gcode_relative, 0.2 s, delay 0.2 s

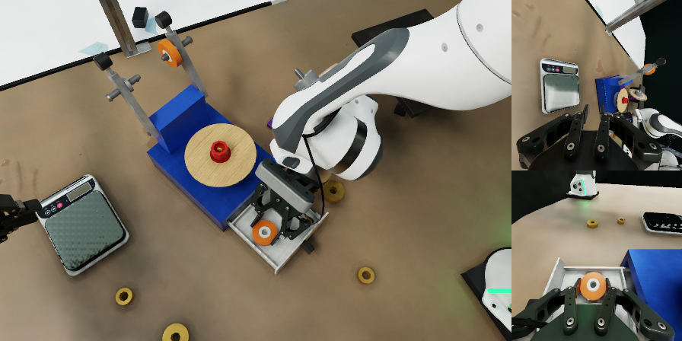R 321 -101 28, -26 66 -71, 93 37 0, 56. L 472 269 220, 26 -70 -66, 10 -66 74, 30. Camera 136 4 788, 39 -18 -90, -42 -91 0

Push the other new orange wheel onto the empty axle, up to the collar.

T1 G91 G1 X-1.7 Y-1.4 Z29.9 A0.0 B0.0 C0.0 S15.8
T2 G91 G1 X0.0 Y0.0 Z0.0 A0.0 B0.0 C0.0 S29.5
